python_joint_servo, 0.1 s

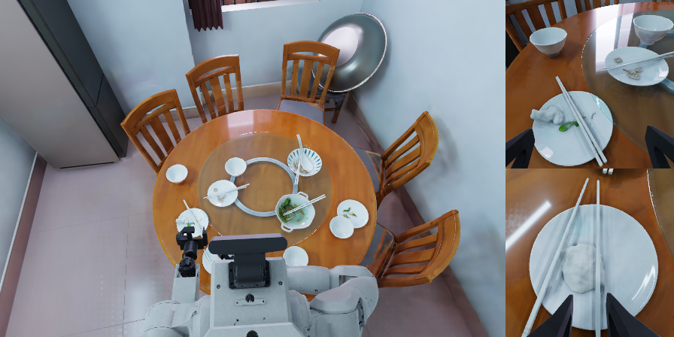R joints -25 -36 84 118 -60 -31 -45, 314 101 81, 47 48 -74, 70 -71 -2, 27. L joints -31 5 2 -125 4 26 -1, 448 243 180, 93 0 -37, -1 -100 -2, 89. Camera -82 3 1459, 56 -3 -83, -6 -100 0
right.servo_j([-0.431, -0.623, 1.474, 2.052, -1.050, -0.549, -0.788])
right.gripper.move(0.027)
left.servo_j([-0.536, 0.080, 0.029, -2.182, 0.064, 0.456, -0.009])
left.gripper.move(0.089)

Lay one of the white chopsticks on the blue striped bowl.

right.servo_j([-0.429, -0.623, 1.487, 2.005, -1.024, -0.520, -0.765])
